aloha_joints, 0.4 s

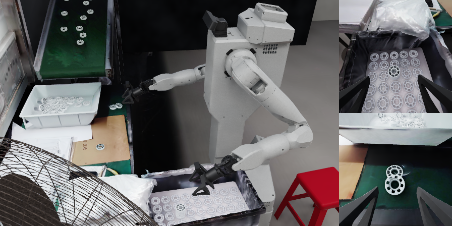R joints 3 -38 10 95 -41 -23 -10, 638 -381 59, 88 3 -47, 4 -100 1, 66. L joints -47 13 40 -125 20 34 27, 286 509 110, 80 2 -60, 2 -100 0, 85. Camera 492 1589 1279, -7 -82 -56, -100 9 0
[-0.824, 0.234, 0.693, -2.186, 0.355, 0.598, 0.463, 0.94, 0.049, -0.665, 0.166, 1.655, -0.723, -0.407, -0.175, 0.73]

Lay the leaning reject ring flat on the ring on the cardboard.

[-0.824, 0.234, 0.693, -2.186, 0.355, 0.598, 0.463, 0.95, -0.002, -0.638, 0.208, 1.575, -0.697, -0.368, -0.152, 0.75]
